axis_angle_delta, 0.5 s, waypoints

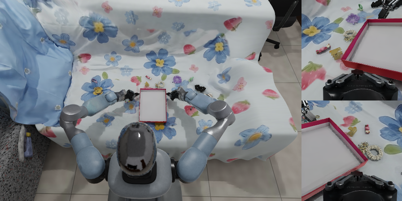R 670 -165 43, 50 56 -67, 82 -56 14, 0. L 666 61 44, 48 -65 -58, -87 -41 -27, 0. Camera -137 -48 1365, 49 1 -87, 1 -100 0

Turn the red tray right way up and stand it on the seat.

right position: -0.1 1.0 -1.4; rotation: 0.81 -0.01 0.58 1.1
left position: -0.4 -1.0 -1.5; rotation: -0.74 0.24 -0.63 1.0
